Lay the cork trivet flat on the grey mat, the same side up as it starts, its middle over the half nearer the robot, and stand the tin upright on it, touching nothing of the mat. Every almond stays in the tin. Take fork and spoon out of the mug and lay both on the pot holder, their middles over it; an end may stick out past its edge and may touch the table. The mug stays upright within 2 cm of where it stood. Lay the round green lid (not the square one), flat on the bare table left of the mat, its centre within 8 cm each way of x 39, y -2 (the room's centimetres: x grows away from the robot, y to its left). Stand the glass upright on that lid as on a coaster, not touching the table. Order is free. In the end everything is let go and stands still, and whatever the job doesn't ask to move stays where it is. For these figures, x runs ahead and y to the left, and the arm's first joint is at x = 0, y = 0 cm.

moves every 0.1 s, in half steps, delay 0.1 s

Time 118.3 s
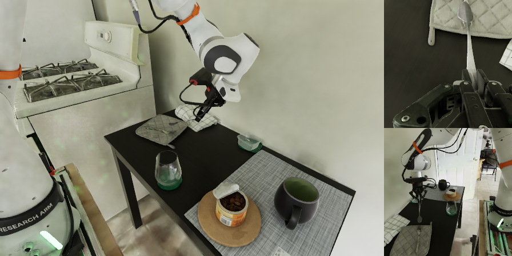C532 R506596424457588519540499592015e454471351

R454532571504506510490
R467528560501506506490
R464530564501506506490
R462532568503508508490
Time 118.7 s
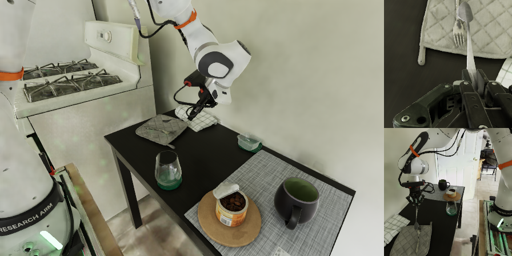C532 R498599432452585521539499592015e455474355

R456534574502508511490
R467530560500508507490
R466532563500506507490
R462534568503506508490
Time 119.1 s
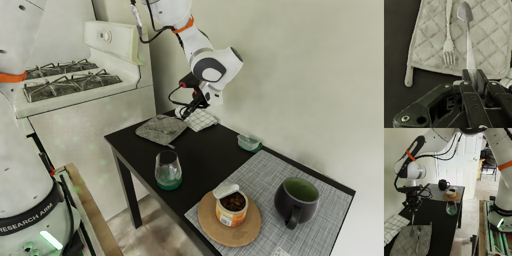C532 R491602441447582523539499592015e456477358

R456534574504506510490
R466532563501508506490
R477544550500508504490
R488550538499508503490
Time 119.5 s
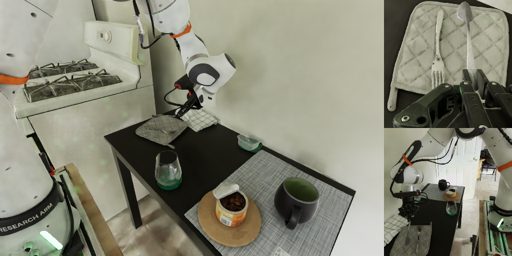C532 R484605449443578525539498592015e458481362

R493552530499508503490
R495550526498506501490
R499544524
R499536522
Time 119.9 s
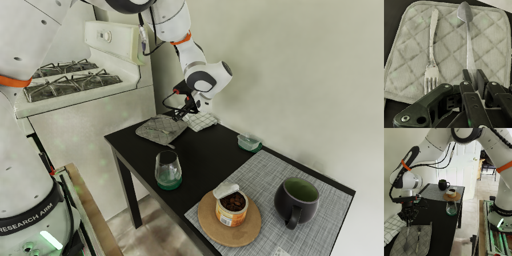C532 R481612453442577526540499592015e460485364

R503530520
R504528514
R506526513
R506526510
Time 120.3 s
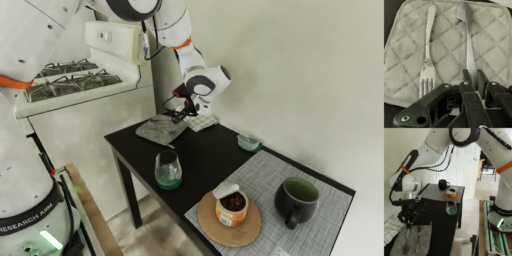C532 R480616454441577526540500592015e461488366

R506526510
R505522509
R505520509
R505518509499504498526
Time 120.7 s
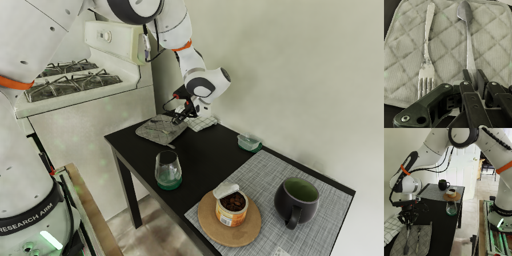C532 R480618454441576526540500592015e461489367

R505516509499504498526
R505514509499504498525
R504512507501504497516
R504508507499504498506
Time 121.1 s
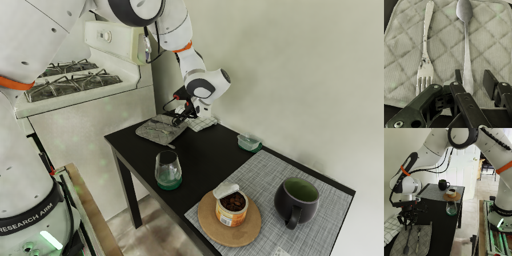C532 R481619455441577526540500592037e462490367

R502504503
hold
hold
hold
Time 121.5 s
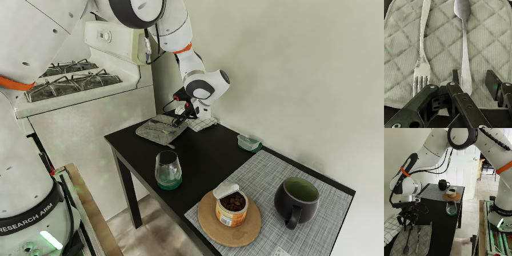C532 R481620455442577527541499591041e462491368

hold
hold
hold
hold
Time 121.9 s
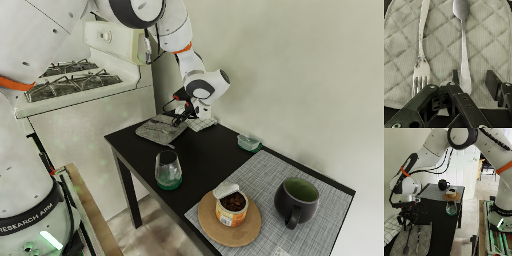C532 R481620456442577527542500591041e462491367

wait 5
R501472497
R501446497
R509404492500500500524
R514370484500498500524
R519350477498498501540
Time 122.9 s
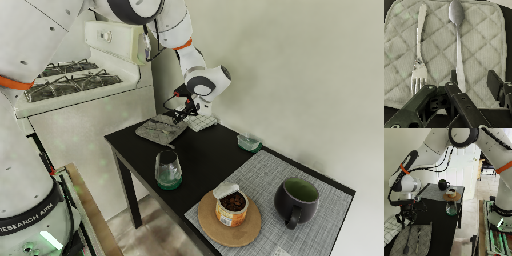C532 R482614457442577528543499590049e461488366

R521344469497498499534
R511388468497498499525
R500436469496498500515
R490478473496498500506
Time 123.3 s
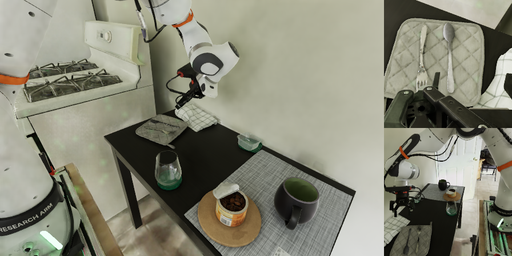C532 R487593457443576530543497590085e458480361

R487502475494496501500
R489506479496496500500
R491502482
R494500487
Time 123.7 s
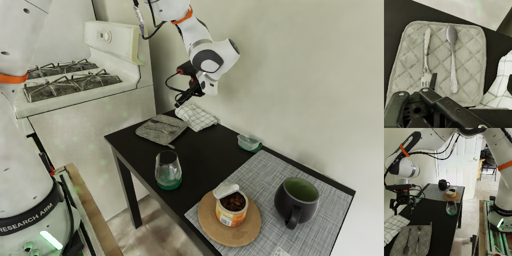C532 R486592455442576529543498590088e457478359

R496496490
R499494494
R498494497
R497496499
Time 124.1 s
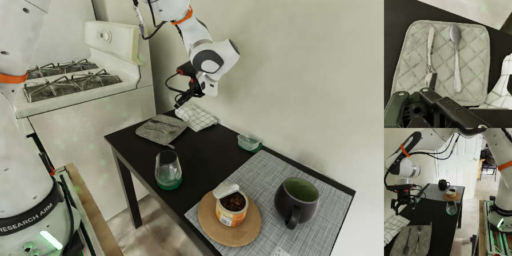C532 R486593453442577527542499591088e456478359

hold
hold
hold
hold
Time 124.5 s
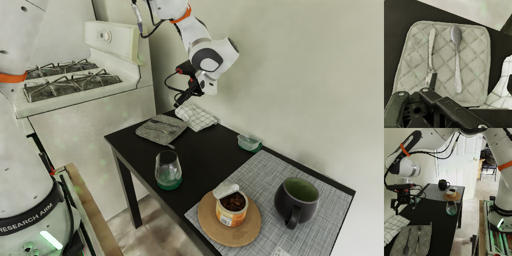C532 R485592453442577527542499591088e456477359

hold
hold
hold
hold
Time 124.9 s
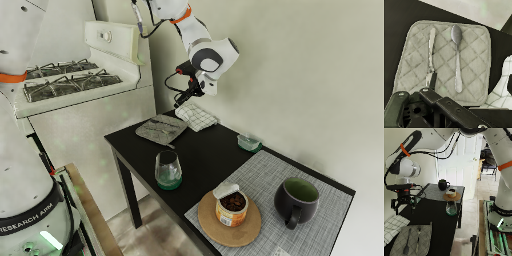C532 R485592453442577527541499591088e456477359

hold
hold
hold
hold
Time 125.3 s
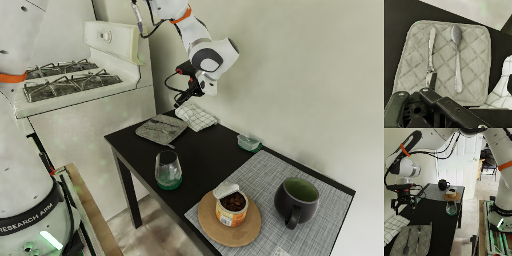C532 R485592453442577527541499591088e456477359

hold
hold
hold
hold
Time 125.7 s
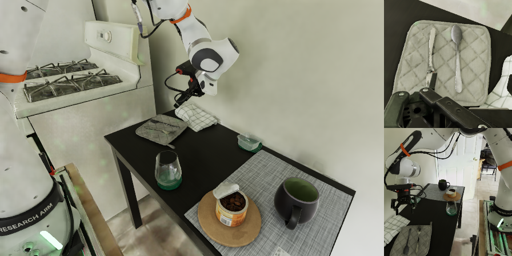C532 R485592453442577527541499591088e456477359

done
